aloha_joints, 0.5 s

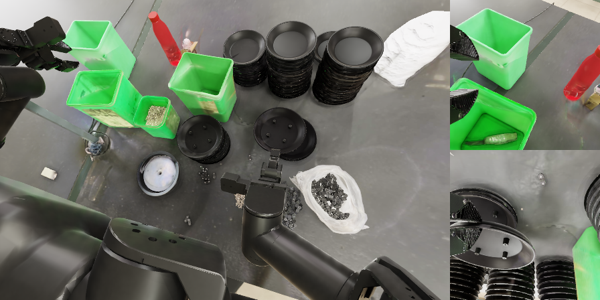R joints -10 -71 73 -130 21 54 -11, 348 -283 123, 77 7 -64, 63 9 77, 5. L joints -4 47 -9 -131 -72 68 -92, 436 417 338, 53 23 -82, -64 -53 -56, 38. Camera 108 -324 857, 27 26 -93, 30 -94 -18
[-0.070, 0.825, -0.163, -2.290, -1.265, 1.185, -1.610, 0.37, -0.183, -1.241, 1.275, -2.263, 0.360, 0.951, -0.200, 0.05]

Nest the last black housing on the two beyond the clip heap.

[-0.070, 0.825, -0.163, -2.290, -1.265, 1.185, -1.610, 0.37, -0.102, -1.033, 1.155, -1.963, 0.283, 0.910, -0.306, 0.00]
